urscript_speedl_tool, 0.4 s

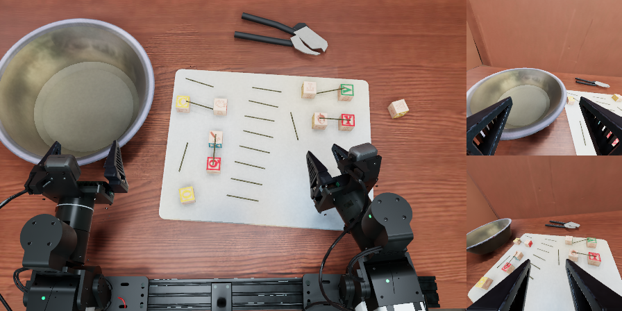R 171 700 225, -36 27 90, 93 19 32, 50. L -250 667 225, 3 9 100, 100 -8 -2, 100. Camera 856, 1 95 31, 100 -1 0

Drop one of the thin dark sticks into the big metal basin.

speedl(in_tool([-0.034, 0.017, 0.060, -0.11, -0.64, 0.01]), a=5) # right
rq_move(186) # right
speedl(in_tool([0.000, 0.000, 0.000, 0.00, 0.00, 0.00]), a=5) # left
rq_move(0) # left
